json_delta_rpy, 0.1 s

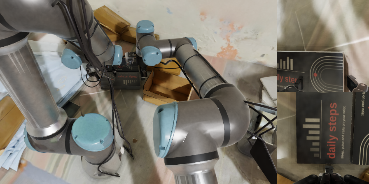R 429 493 22, 6 7 -100, 66 75 9, 1. L 284 612 44, 26 -12 -96, -70 65 -27, 87. Camera -117 -1 702, 49 47 -73, 69 -72 0

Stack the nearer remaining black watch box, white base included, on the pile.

{"right": {"position": {"x": -1.2, "y": 0.9, "z": 0.3}, "grip": 0.00}, "left": {"position": {"x": 1.1, "y": -1.0, "z": 0.2}}}
